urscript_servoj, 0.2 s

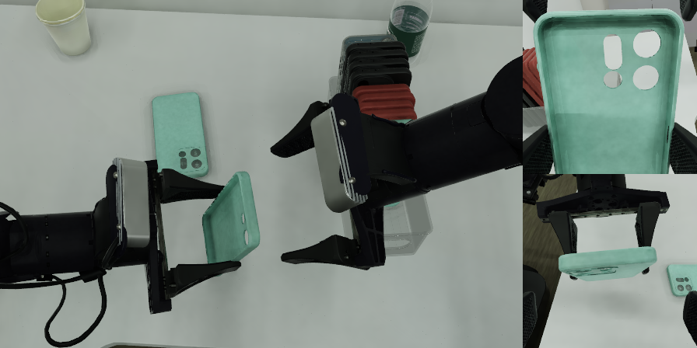R joints 22 89 -66 51 63 -102, 251 -37 244, -2 75 -66, 98 16 15, 99. L joints -23 90 -29 63 -55 -18, 249 31 175, 28 -92 -28, -95 -24 -18, 73. Camera 20 -28 691, 50 4 -86, 8 -100 0
servoj([0.3816, 1.5501, -1.1535, 0.8912, 1.1069, -1.7772]) # right
rq_move(2) # right
servoj([-0.4057, 1.5712, -0.5063, 1.1020, -0.9550, -0.3163]) # left
rq_move(68) # left

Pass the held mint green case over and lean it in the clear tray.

servoj([0.4551, 1.5705, -1.1228, 0.9767, 1.0368, -1.8905]) # right
rq_move(1) # right
servoj([-0.3813, 1.5652, -0.4845, 1.1199, -1.0339, -0.2854]) # left
rq_move(94) # left
